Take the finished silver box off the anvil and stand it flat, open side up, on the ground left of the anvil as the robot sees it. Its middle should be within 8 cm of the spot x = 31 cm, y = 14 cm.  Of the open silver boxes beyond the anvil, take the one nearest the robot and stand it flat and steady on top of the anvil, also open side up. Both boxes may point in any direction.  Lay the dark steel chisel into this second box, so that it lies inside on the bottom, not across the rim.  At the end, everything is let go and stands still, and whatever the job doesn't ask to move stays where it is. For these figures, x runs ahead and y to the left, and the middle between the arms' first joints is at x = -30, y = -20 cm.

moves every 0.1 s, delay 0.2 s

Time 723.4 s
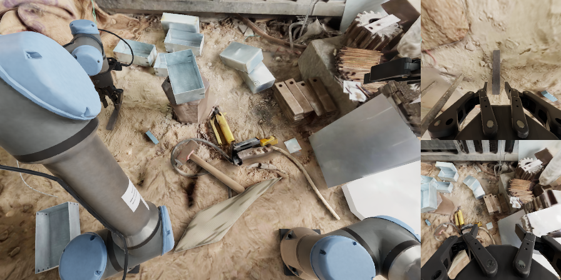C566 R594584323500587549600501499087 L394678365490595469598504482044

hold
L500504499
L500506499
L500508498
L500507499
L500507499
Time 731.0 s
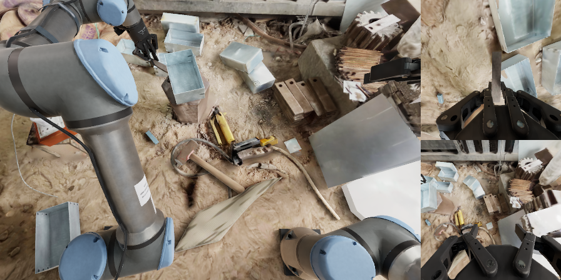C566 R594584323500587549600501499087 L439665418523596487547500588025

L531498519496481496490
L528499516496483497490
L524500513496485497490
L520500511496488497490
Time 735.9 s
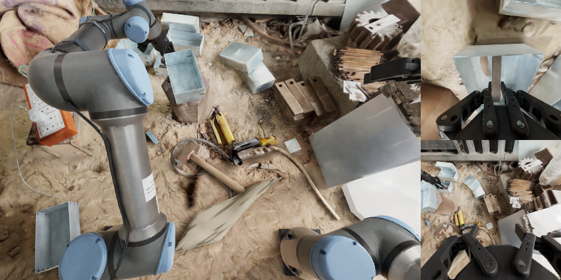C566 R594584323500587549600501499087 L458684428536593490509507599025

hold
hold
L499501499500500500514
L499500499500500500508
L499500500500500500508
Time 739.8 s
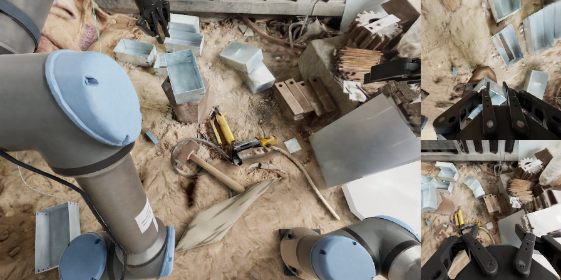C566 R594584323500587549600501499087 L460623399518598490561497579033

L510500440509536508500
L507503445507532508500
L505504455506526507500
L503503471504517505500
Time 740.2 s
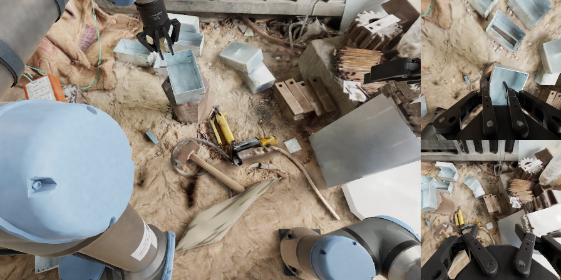C566 R594584323500587549600501499087 L464623379506600496589497546033

L501501486502508502500
L500500497
hold
hold
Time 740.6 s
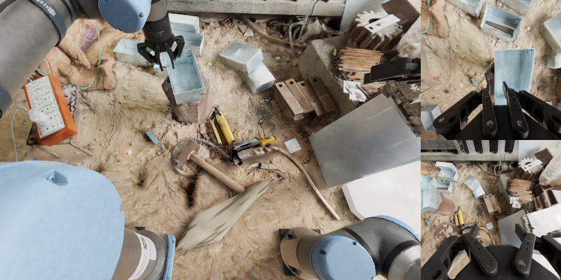C566 R594584323500587549600501499087 L464623369500600500596500528033

hold
L500506500
L501510500
L501514499
L501513499
L500513499
L500511499
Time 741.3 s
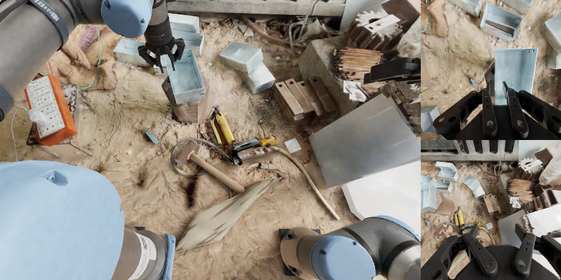C566 R594584323500587549600501499087 L464626369500600500596500528033

L501509499
L501508499
L501508500
L500509500
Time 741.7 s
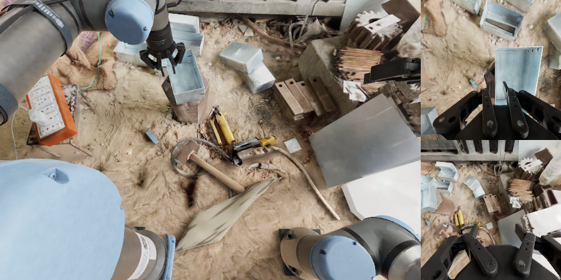C566 R594584323500587549600501499087 L465629369500600500596500528033

L500508500
L500507499
L501506499
L501506499
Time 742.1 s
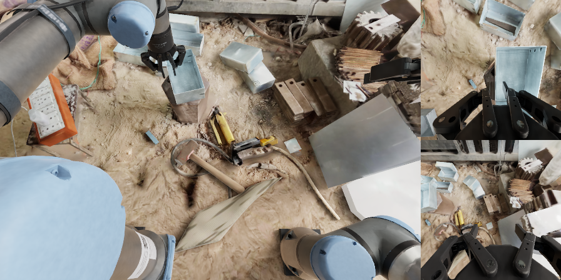C566 R594584323500587549600501499087 L465632369500600500596500528033

L501506499
L500506499
L500505499
L500505500
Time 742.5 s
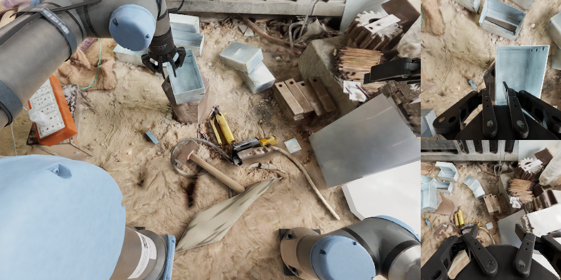C566 R594584323500587549600501499087 L465633368500600500596500528033

L501505500
L501505500
L501505499
L500504499
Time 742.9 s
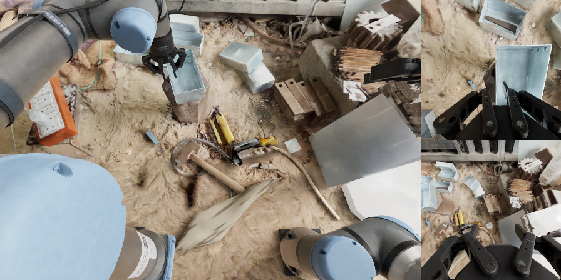C566 R594584323500587549600501499087 L465634369500600500596500528033

L500505499
L500504499
L501505500
L501505500
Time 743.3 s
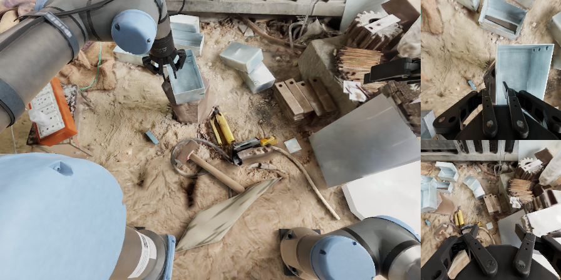C566 R594584323500587549600501499087 L465635368500600500596500528033

L501504500
L500503499
hold
hold
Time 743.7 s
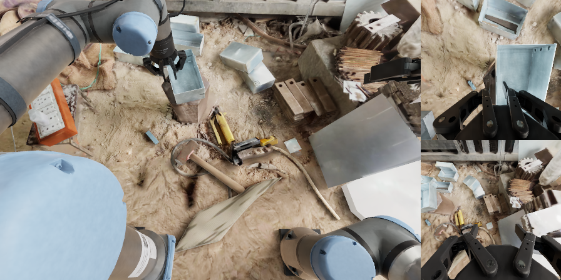C566 R594584323500587549600501499087 L465636368500600500596500528033

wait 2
L501501500500500500467
L501501500500500500467
L500500500500500500468
L500500499500500500483
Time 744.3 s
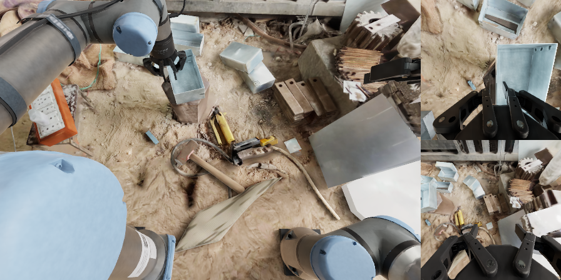C566 R594584323500587549600501499087 L465636368500600500596500528025

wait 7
L500494500
L500488500
L500482500
L500480501
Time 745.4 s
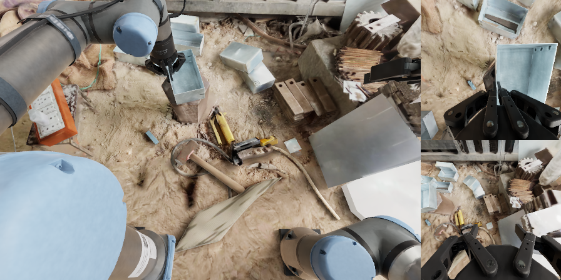C566 R594584323500587549600501499087 L465636368500600500596500528004

L500486501
L500492501
L500497500
L500497501
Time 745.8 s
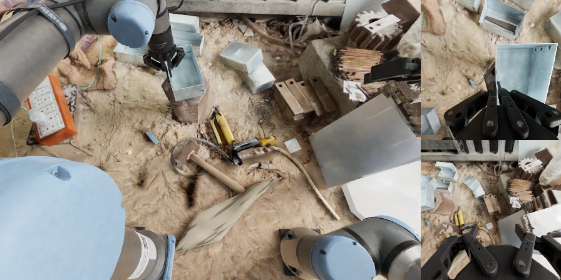C566 R594584323500587549600501499087 L465631368500600500596500528004

L500498501
hold
hold
hold
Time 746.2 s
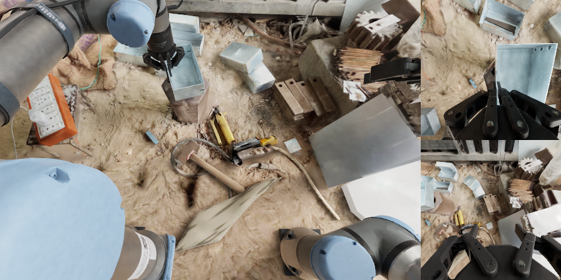C566 R594584323500587549600501499087 L465631368500600500596500528004

L484500504499497500496
L445500512499488500496
L396500518499478500496
L364501515500471500496
L367501505500472500496
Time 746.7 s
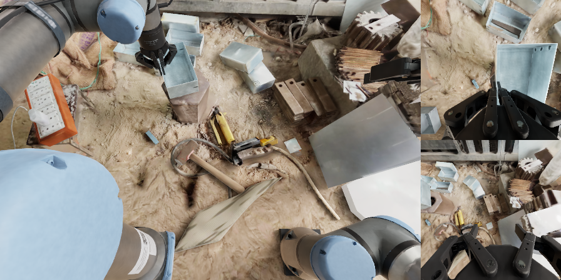C566 R594584323500587549600501499087 L453630371500600500593500536004

L403501497500480500496
L453500496500490500496
L488500498
hold
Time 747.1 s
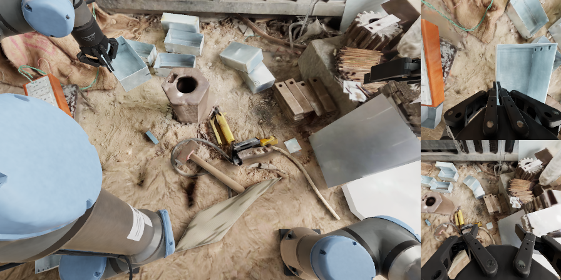C566 R594584323500587549600501499087 L412630373500600500579500562004

hold
hold
L500511501500499500496
L499537505500494501496
L498571508500488501496
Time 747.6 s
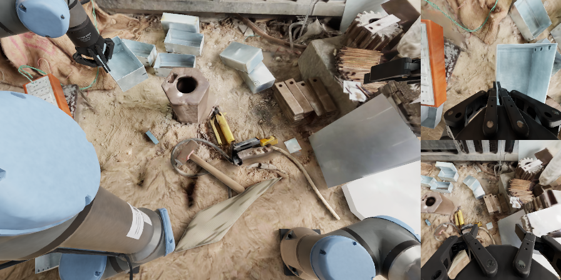C566 R594584323500587549600501499087 L411631373500600500578500563004

L499596505500483501496
L501602498500481500496
L504589492500483500496
L504561492500488500496
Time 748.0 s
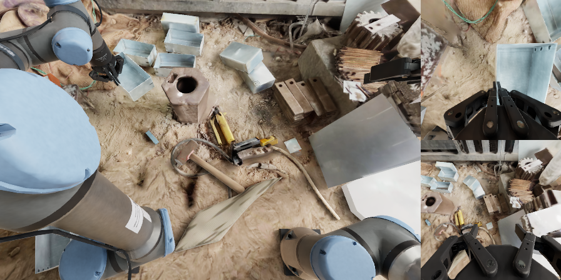C566 R594584323500587549600501499087 L410655375499600501567500574004

L502529495500495500496
L501509498
L500501499
hold
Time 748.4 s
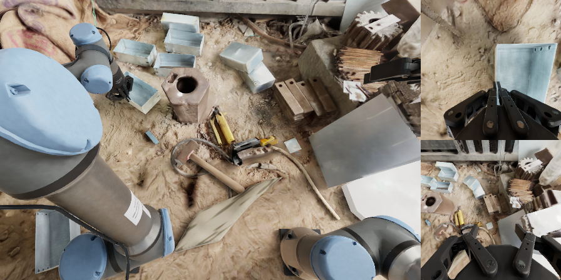C566 R594584323500587549600501499087 L411674373499600501557500582004

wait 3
L500503500
L500505500
L500506500
L500505500
L500504500
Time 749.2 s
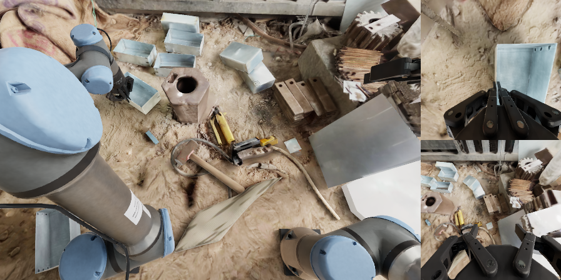C566 R594584323500587549600501499087 L411675372499600501557500582004

L500504500
L500504500
L500504500
L500504500
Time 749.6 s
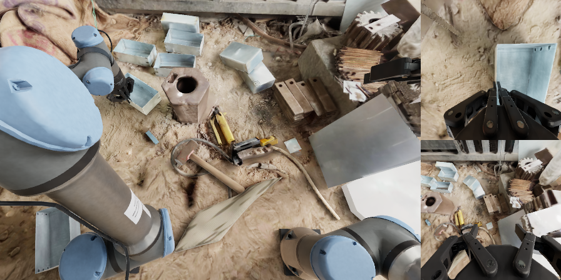C566 R594584323500587549600501499087 L411677372499600501557500582004

L500504500
L500504500
L500504500
L500504500
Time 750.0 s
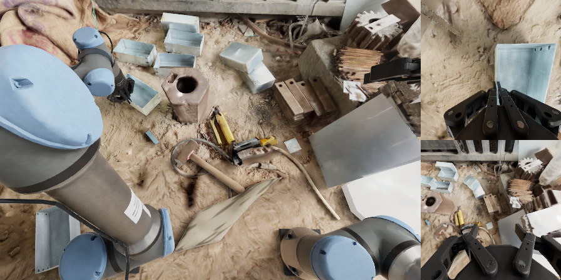C566 R594584323500587549600501499087 L411678372499600501557500582004

L500503500
L500503500
L500503499
L500503499
